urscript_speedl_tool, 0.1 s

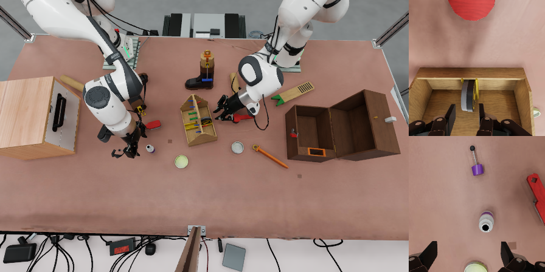R -285 786 220, 3 99 -13, 21 12 97, 88. L 62 832 399, -63 77 -10, 20 4 -98, 35. Camera 936, 0 95 32, 100 0 0

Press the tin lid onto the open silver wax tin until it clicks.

speedl(in_tool([-0.081, -0.013, 0.036, -0.02, -0.10, 0.06]), a=5) # right
rq_move(0) # right
speedl(in_tool([0.000, 0.000, 0.000, 0.00, 0.00, 0.00]), a=5) # left
rq_move(155) # left
